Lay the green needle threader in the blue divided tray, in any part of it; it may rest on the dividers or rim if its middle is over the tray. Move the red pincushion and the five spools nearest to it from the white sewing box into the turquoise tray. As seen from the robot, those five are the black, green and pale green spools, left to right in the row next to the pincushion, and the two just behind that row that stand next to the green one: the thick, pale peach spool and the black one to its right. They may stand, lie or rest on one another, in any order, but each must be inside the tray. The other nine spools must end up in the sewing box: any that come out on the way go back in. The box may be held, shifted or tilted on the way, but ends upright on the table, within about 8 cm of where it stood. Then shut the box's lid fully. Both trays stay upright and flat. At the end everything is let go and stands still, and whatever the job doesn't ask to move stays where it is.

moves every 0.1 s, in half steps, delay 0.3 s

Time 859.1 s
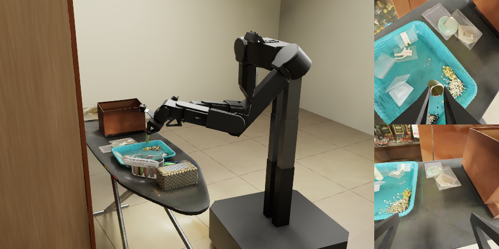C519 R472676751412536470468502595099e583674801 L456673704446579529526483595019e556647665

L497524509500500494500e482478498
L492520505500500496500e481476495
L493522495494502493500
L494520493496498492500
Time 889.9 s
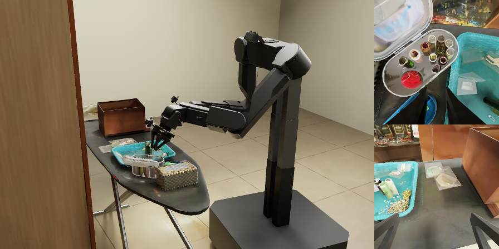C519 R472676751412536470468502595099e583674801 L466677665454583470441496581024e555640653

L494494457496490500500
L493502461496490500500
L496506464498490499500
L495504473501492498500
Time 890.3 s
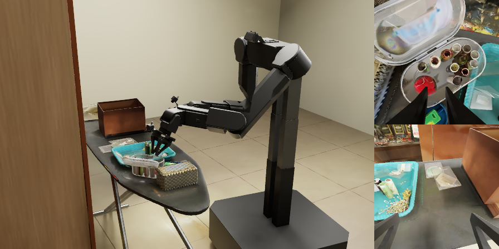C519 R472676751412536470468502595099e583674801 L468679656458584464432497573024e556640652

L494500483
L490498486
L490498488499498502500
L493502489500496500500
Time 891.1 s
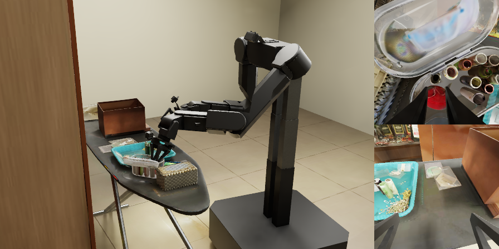C519 R472676751412536470468502595099e583674801 L468685649463584460427500568024e556640653

L493488495
L493488495
L495490496
L497494497
hold
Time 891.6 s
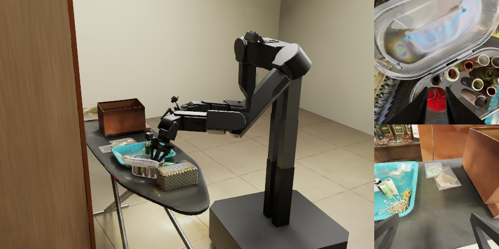C519 R472676751412536470468502595099e583674801 L468686648463584460427500568024e555640653

hold
L500500496502498501500
L498502493
L498506493503498499500
L501510496
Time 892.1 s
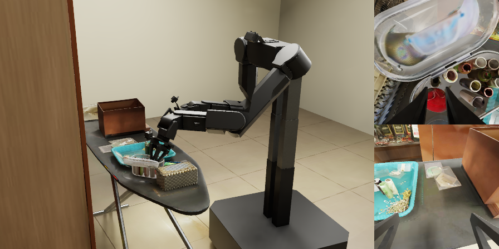C519 R472676751412536470468502595099e583674801 L467685648463584461426499568024e555640653

L501512498501502496500
L502514501504504495500
L501514496
L500512494501502498500
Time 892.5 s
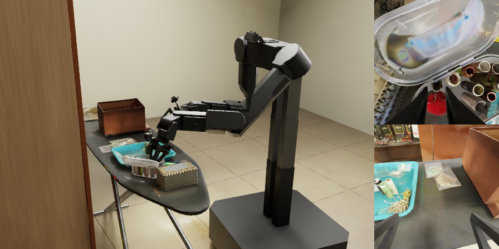C519 R472676751412536470468502595099e583674801 L467686647463585462426498567024e555640653

L498512495
L495510496500502500500
L499508497500502500495
L502504501500500500495
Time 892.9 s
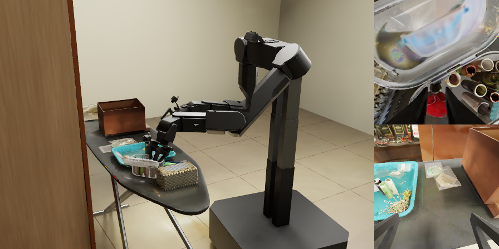C519 R472676751412536470468502595099e583674801 L466688647463586464428498569024e555640653

L502502501500500500492
L501502503501500498492
L502502501501500498494
hold
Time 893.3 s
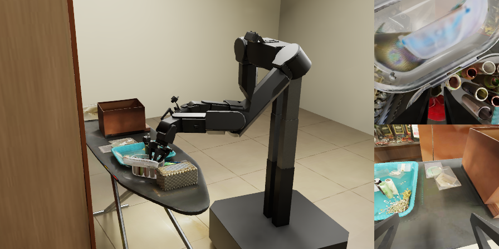C519 R472676751412536470468502595099e583674801 L466688646463586464429498570018e555640653

hold
hold
L502502501500500500506
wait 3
L501488503
L500472504
L502452507498508506500
L497432509494516511500
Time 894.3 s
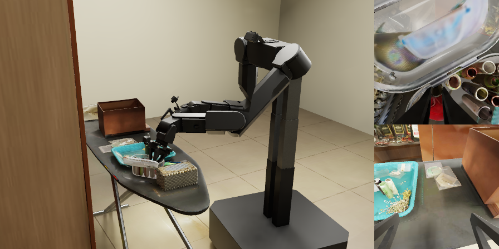C519 R472676751412536470468502595099e583674801 L466689646463586465428498570015e555639653

L501422498493522514500
L504424500492524516500
L506420500489528517500
L509424505492530516500
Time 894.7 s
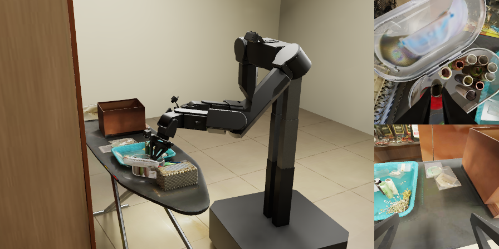C519 R472676751412536470468502595099e583674801 L467681649460586468433496574015e557639649

L508434518493530514500
L509446529493530512500
L504474557495532507500
L503498572497530503500
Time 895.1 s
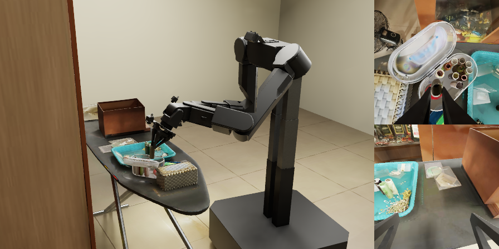C519 R472676751412536470468502595099e583674801 L467666650446580473448494585015e562637640

L504510563498522499500e503516516
L505516568499522497500
L502518582500526500500
L502512575500524500500
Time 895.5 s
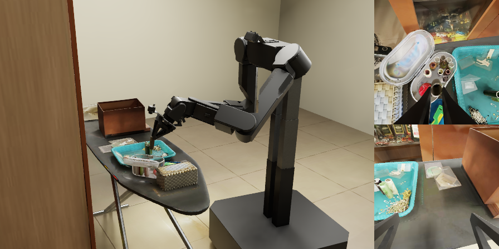C519 R472676751412536470468502595099e583674801 L467660658438576481466496594015e563636637

L506516577501526498500
L506518583501528498500
L504516576500524500500
L505516579500524500500
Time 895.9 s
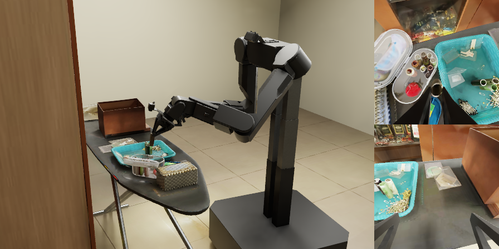C519 R472676751412536470468502595099e583674801 L466662670436576490481498598015e562638640

L506518581499526497500
L506518577499524497500
L501530571500524496500
L499546561499526491500
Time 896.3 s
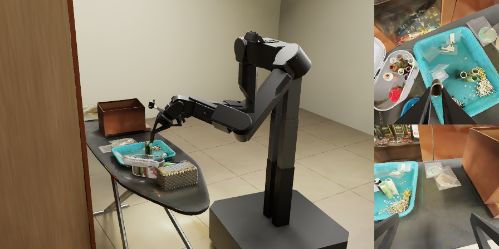C519 R472676751412536470468502595099e583674801 L465663684435576500498499600015e560638644

L499542536497516490500
L496550518498508489500e492508521
L494556511499510487500e492506521
L495562507499506485500
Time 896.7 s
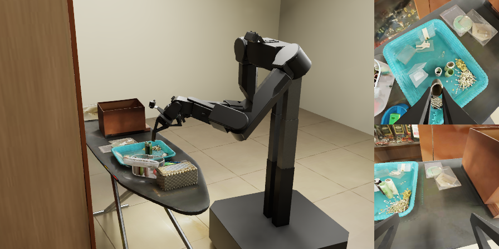C519 R472676751412536470468502595099e583674801 L465669698439578511516499599015e557638648

L497538497499500491500
L498534499498502493500
L497530508500504494500
L498530506499502491500
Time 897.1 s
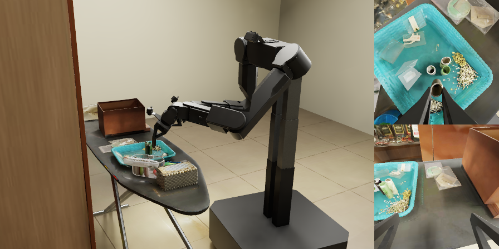C519 R472676751412536470468502595099e583674801 L464678700446583513522499598015e555639651

L499524504498504493500
L497514503
L496510500
L497512503
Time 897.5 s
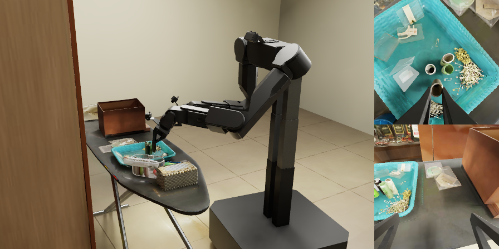C519 R472676751412536470468502595099e583674801 L464684700450585515524497597015e555639653

L500514504
L500518504
L502516505
L505514504
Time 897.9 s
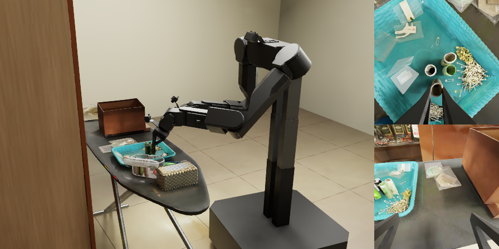C519 R472676751412536470468502595099e583674801 L463686700451586514524498597015e554639653

L506510507
L504508506
L504508506
L504508506
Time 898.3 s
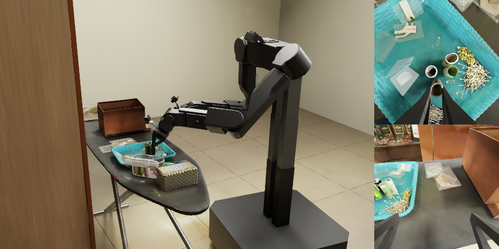C519 R472676751412536470468502595099e583674801 L463687700450586514524498597015e554639654

L504504506
L503504503
L503504503
L504504501
L504502501
L504504501
L502502501
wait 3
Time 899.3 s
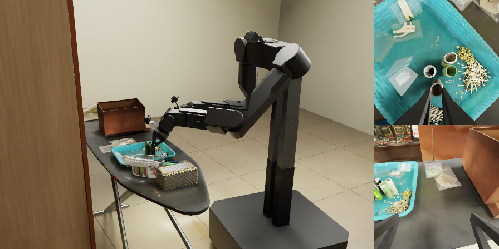C519 R472676751412536470468502595099e583674801 L463687700451586514525498597015e554639654

L502502501500500500519
L500502500500500500519
L500500500500500500513
hold
hold
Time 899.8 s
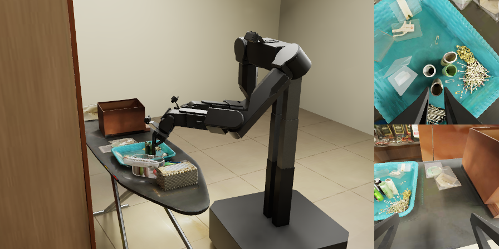C519 R472676751412536470468502595099e583674801 L463688700451586514525498597026e554639654

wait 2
L503480499499496502500
L505462498500494506500
L505436498502486518500
L506428489504476525500
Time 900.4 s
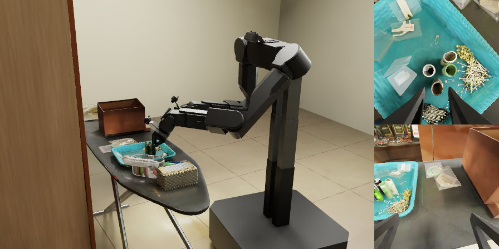C519 R472676751412536470468502595099e583674801 L464688700451586514524498597032e554639654

L505450468505472515495
L500468453503468503495
L493482433501464498500
L489490432503464497500
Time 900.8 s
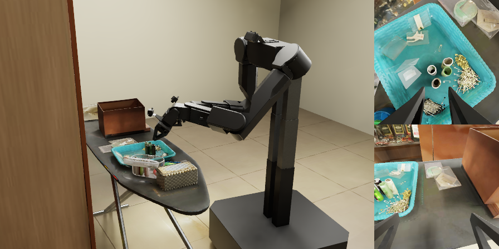C519 R472676751412536470468502595099e583674801 L465678700442581508511499599032e556641654

L487492427501462496500
L484496422500460496500
L482494427500462496500
L480486428500462496500
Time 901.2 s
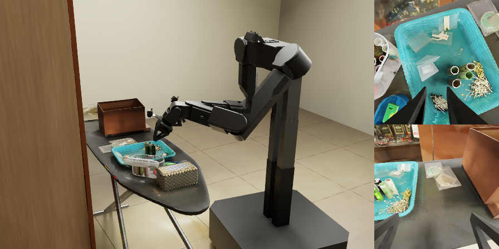C519 R472676751412536470468502595099e583674801 L465676689443582495486497599028e557642653

L477480425499460497500
L479482424499460497500e476480513
L482486427500462496500
L484490428502462494500
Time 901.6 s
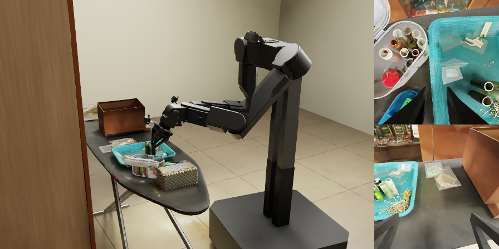C519 R472676751412536470468502595099e583674801 L464678675451585481460498592028e555641655

L483490425501460496500
L483488430501464496500
L487490455501476496500
L488500468501484498500
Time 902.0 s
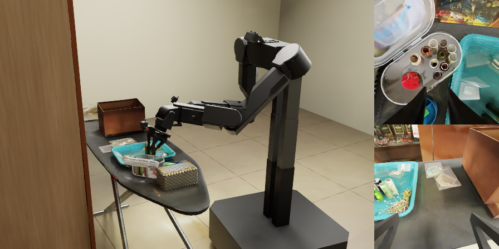C519 R472676751412536470468502595099e583674801 L463678662461587469437500578028e551638657

L490510475500486500500
L494512476501486498500
L494504481503490499500
L492498482502492501500
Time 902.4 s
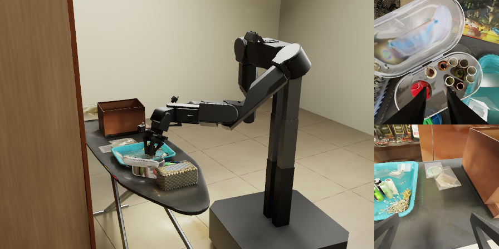C519 R472676751412536470468502595099e583674801 L461679654468587463426501568028e547634659

L490496486501494503500
L489498490
L488498491
L492498488502496501500
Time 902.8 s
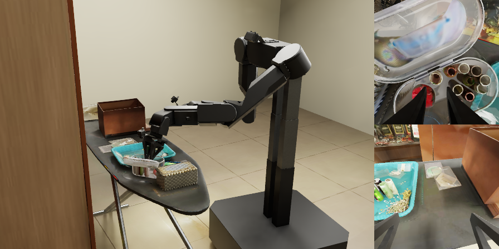C519 R472676751412536470468502595099e583674801 L462683651471588462422502563028e546633661

L491494490
L490488492
L489484496e491482495
L489482496
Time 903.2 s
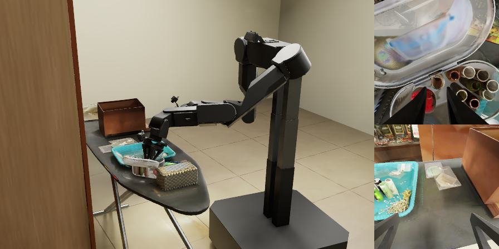C519 R472676751412536470468502595099e583674801 L461686650472588461422502562028e546633662

L490478486494498504500
L492482486
L494488493
L496490494
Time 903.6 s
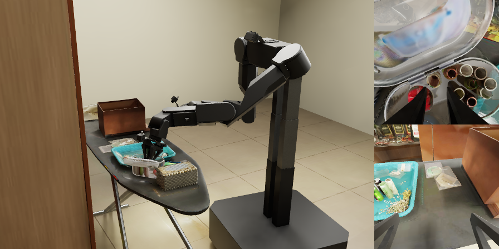C519 R472676751412536470468502595099e583674801 L461686651472589463422501562028e545632662

L498494495
hold
hold
hold
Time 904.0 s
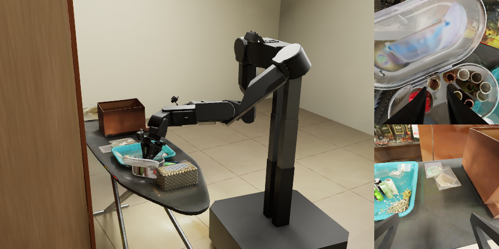C519 R472676751412536470468502595099e583674801 L460684650471588462422501562028e545631662

L503502499
L503504497501498498500
L505508498
L503512497501500496500
L503516497503502497500
L504518495
L501516496504502500500
L503518497
